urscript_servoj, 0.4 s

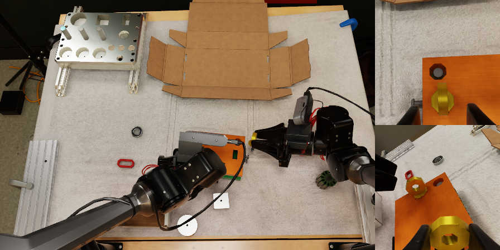R joints 12 87 -24 -20 -59 -7, 271 -89 105, 22 93 -31, 84 -34 -42, 29. L joints -56 75 -41 32 -29 -42, 237 63 116, 63 -9 -77, -14 -99 0, 35. Camera 11 33 853, 37 6 -93, 0 -100 -7
servoj([0.2089, 1.5128, -0.4142, -0.3516, -1.0321, -0.1208]) # right
rq_move(180) # right
servoj([-0.9812, 1.3117, -0.7172, 0.5669, -0.4985, -0.7342]) # left
rq_move(167) # left

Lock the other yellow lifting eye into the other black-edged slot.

servoj([0.3051, 1.5648, -0.3611, -0.6619, -1.0572, -0.2631]) # right
rq_move(239) # right
rq_move(169) # left
